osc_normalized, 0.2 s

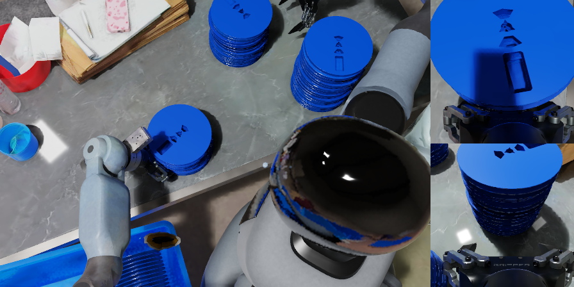R 317 -642 84, 45 41 -79, 68 -73 1, 103. L 420 -93 5, -18 -38 -91, -91 42 0, 103. Camera 84 186 1311, 16 -29 -94, -87 -50 0

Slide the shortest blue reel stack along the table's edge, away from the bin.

[0.000, 0.000, 0.000, 0.000, 0.000, 0.000, -1.00, -0.124, -0.129, -0.001, 0.002, -0.005, -0.036, -1.00]
